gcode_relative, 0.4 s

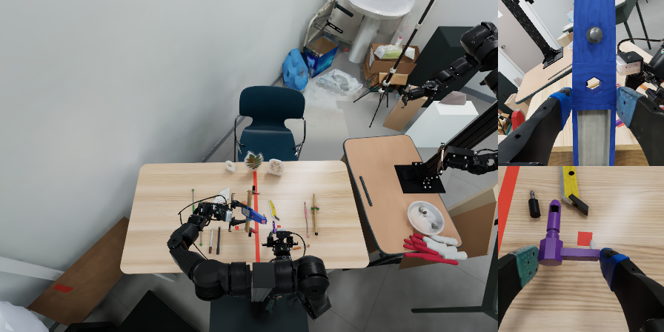R 251 -120 52, 83 -1 -55, 0 -100 0, 51. L 279 17 245, -14 -99 -1, -86 12 -50, 37. Camera -97 46 1329, 49 -3 -87, -4 -100 1

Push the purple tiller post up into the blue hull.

T1 G91 G1 X9.0 Y2.7 Z28.2 A-2.6 B-7.4 C13.1 S10.3
T2 G91 G1 X2.0 Y-0.5 Z-6.9 A0.8 B-0.1 C1.0 S0.0
